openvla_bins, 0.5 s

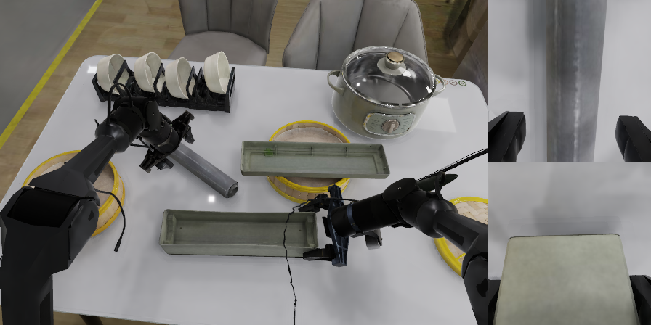R 132 146 732, -63 37 68, -6 85 -52, 80. L -158 -27 846, 17 29 94, 61 -78 13, 60. Camera 734, 0 -59 -81

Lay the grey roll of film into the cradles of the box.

132 134 139 127 135 127 111 128 129 129 128 128 128 170
